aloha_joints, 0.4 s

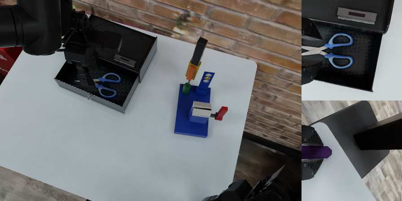R joints -31 -64 59 -123 3 -6 85, 196 -138 18, -43 27 -86, 53 85 0, 27. L joints 62 126 44 -101 39 42 -51, 454 326 59, 0 0 -100, -99 -16 0, 45. Camera 174 15 771, 35 14 -93, 38 -93 0
[1.075, 2.193, 0.763, -1.771, 0.674, 0.734, -0.895, 0.42, -0.535, -1.125, 1.035, -2.155, 0.047, -0.098, 1.476, 0.25]

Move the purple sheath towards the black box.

[1.076, 2.197, 0.765, -1.772, 0.679, 0.733, -0.895, 0.43, -0.555, -1.150, 1.013, -2.212, 0.003, -0.053, 1.494, 0.00]
